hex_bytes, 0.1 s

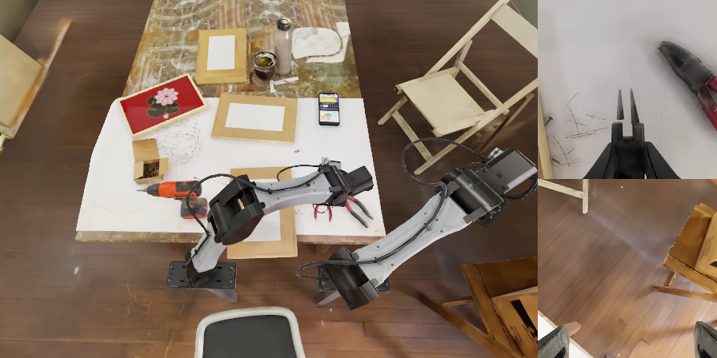R 452 629 276, 55 77 32, 62 -12 -77, 76. L 155 839 382, 3 91 42, 99 2 -11, 18. Camera 933, -2 89 46, 100 2 0

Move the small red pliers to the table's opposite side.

8008008008008008003CD86A7CA783800800800FFF
